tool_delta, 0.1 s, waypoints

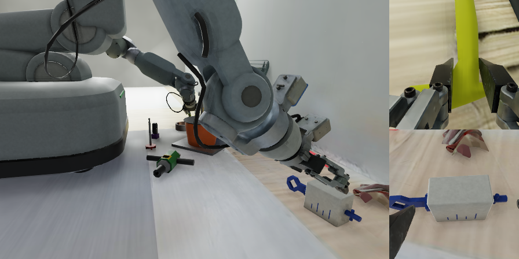R 261 234 437, 69 64 35, 46 0 -89, 100. L -6 306 1331, 13 72 69, 99 -15 -3, 25. Camera 331, 0 27 96, 100 0 0

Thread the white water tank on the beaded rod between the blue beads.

R496495518501499500501 L515506485498501500476
